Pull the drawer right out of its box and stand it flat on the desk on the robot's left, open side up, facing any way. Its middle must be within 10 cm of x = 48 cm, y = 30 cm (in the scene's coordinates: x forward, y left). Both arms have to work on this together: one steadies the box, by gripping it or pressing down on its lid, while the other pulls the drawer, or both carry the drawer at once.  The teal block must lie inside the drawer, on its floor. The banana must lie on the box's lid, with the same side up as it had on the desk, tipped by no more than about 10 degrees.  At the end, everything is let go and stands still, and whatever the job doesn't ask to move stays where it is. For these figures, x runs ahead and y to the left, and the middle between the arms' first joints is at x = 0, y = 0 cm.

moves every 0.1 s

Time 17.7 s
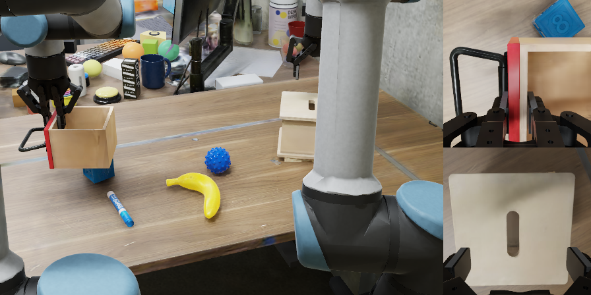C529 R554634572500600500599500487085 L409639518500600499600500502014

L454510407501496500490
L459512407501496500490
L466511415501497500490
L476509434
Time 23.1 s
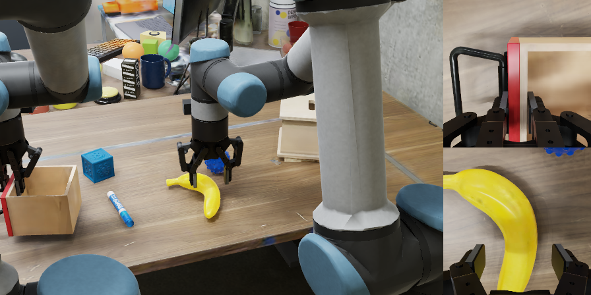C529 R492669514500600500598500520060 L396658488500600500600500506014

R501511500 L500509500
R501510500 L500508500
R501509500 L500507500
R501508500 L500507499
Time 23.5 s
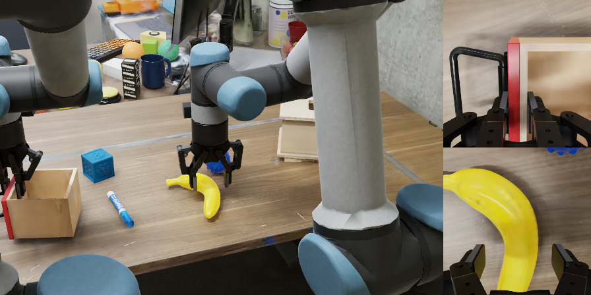C529 R492671514500600500598500520060 L396659488500600500600500506014

R502508500 L500506499
R502507500 L500506499
R502507500 L500506499
R501507500 L500506499
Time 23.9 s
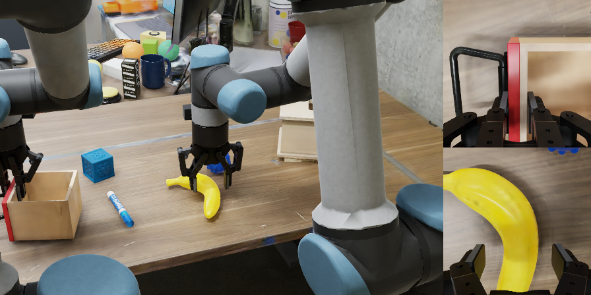C529 R492672514500600500598500520060 L396661488500600500600500506014

R501507500 L500506499
R501507500 L500506499
R501507500 L500505499
R501507499 L500505499
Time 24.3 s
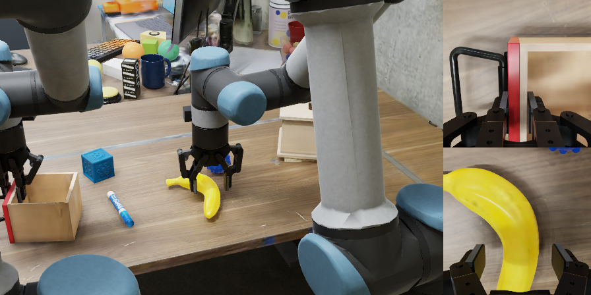C529 R492673514500600500598500520060 L396662488500600500600500506014

R501507499 L500505499
R501507499 L500505500
R501506500 L500504500
R501505500 L500504500
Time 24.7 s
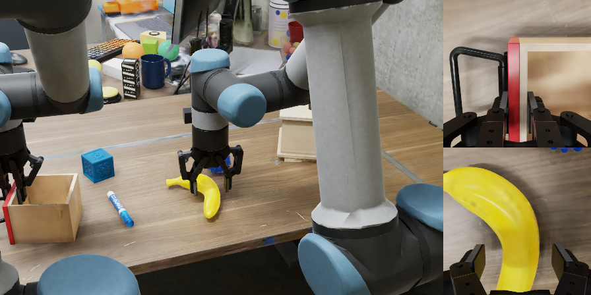C529 R492674514500600500598500520060 L396662488500600500600500506014

R501504500 L500503499
R501503500 L500502499
R501503500
R501502500
hold
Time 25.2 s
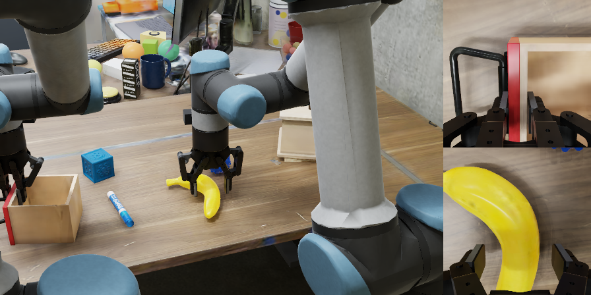C529 R492675514500600500598500520060 L396663488500600500600500506014

hold
hold
hold
hold
R500499500500500500460 L500500499500500500540
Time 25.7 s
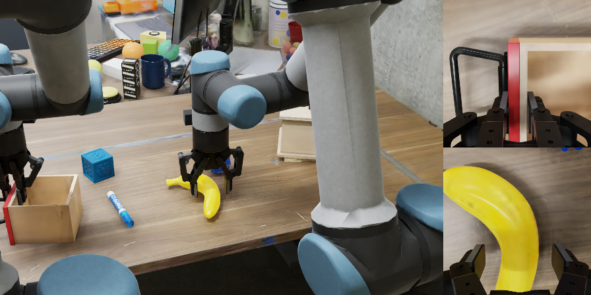C529 R492675514500600500598500520060 L396663488500600500600500506014

R500499500500500500460 L500500499500500500540
R500499500500500500460 L500500499500500500540
L500500499499500500540
R500499500500500500472 L500500500500500500540
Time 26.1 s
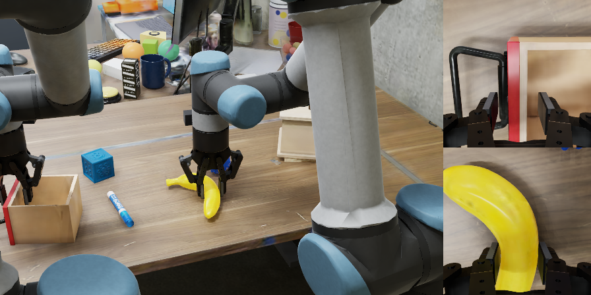C529 R492675514500600500598500520033 L396663488500600500600500506037

R499499500500500500487 L500500500500500500540
R500499500500500500489 L500500501500500500534
R499500500500500500489 L500500501500500500531
R500494501500500500489 L500496501500500500523
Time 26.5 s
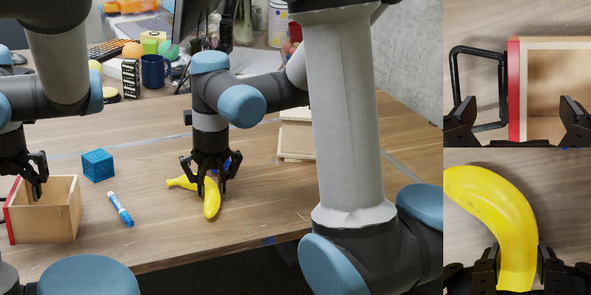C529 R492675514500600499598500520031 L396663487500600500600500506074

R500488501 L500491501500500500510
R501482502 L500487501
R501478502 L500484501
R501476502 L500482501
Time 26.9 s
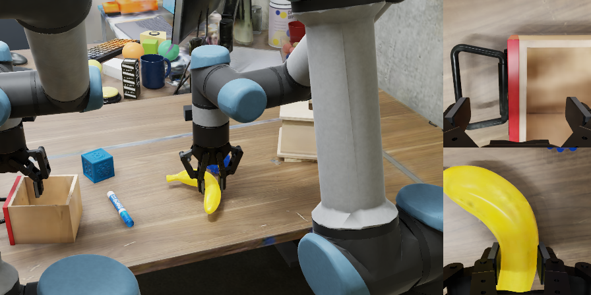C529 R493671514500600499598500520031 L396661487500600500600500506085

R501475502 L500481502
R501474503 L500480502
R501474503 L500480502
R501474503 L500480502
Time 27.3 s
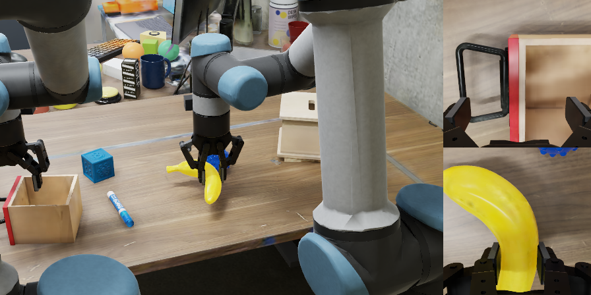C529 R493666514501600499598500520031 L396657487500600499600500506085

R501474503 L500480502
R502474502 L500480502
R502474502 L500480502
R502474502 L500480502
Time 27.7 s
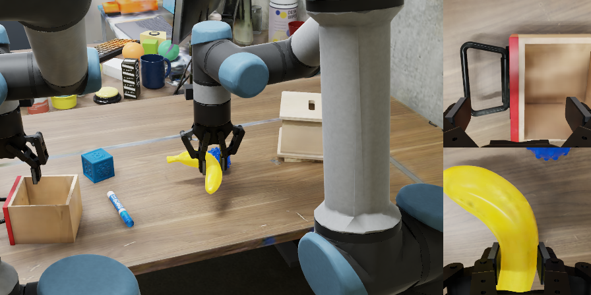C529 R493660514501600499598500520031 L396654487500600499600500506085

R501474503 L500479502
R501474503 L500479501
R501475503 L500480501
R501481502 L500484501
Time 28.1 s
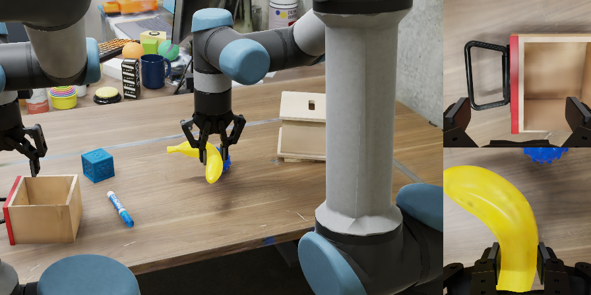C529 R494654515501600499598500520031 L396650487500600499600500506085

R501486502 L500488502
R500492502 L500492502
R500495502 L500494502
R500497501 L500495502
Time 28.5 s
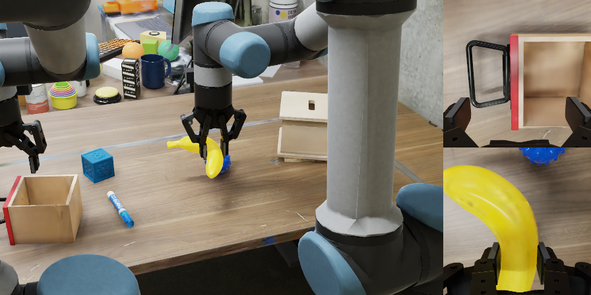C529 R494651515500600499598500520031 L396648487500600499600500506085

R500498501 L500496502
L500497501
L500498501
hold
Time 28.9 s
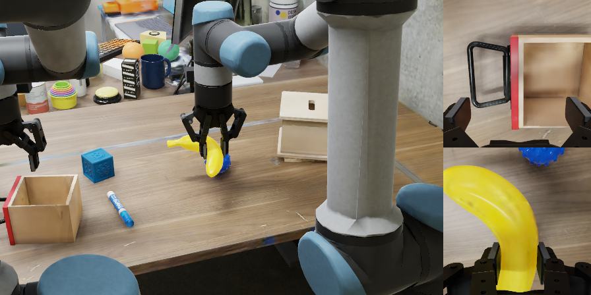C529 R494651515500600499598500520031 L396647488500600500600500506085

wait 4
R503499506
R512493523500499500490
R528485548500498500490
R548476575500496500490
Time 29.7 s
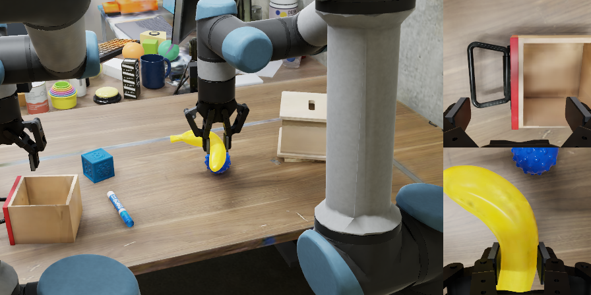C529 R496649520500600500598500521031 L396647488500600500600500506085

R572467598500495500490
R563473582500495500490
R582468591500495500490
R600464594499494500490
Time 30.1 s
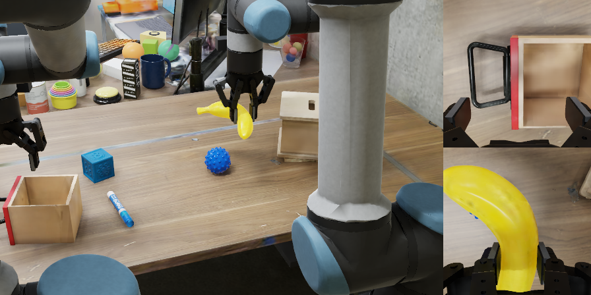C529 R512641542500600501597500525031 L396647488500600500600500506085

R584471574499495500490
R601467577499495500490
R611466572499495500490
R590473555499496500490
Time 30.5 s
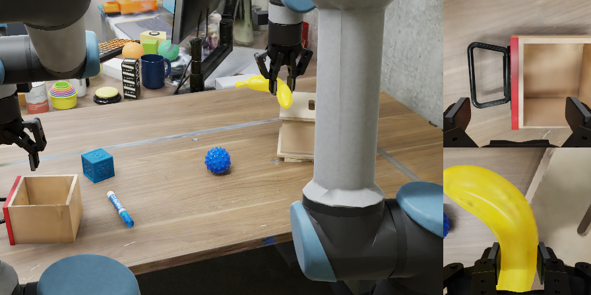C529 R536633561500600500596500529031 L396647488500600500600500506085

R595473550499496500490
R588476541499496500490
R574480531499497500490
R553487521
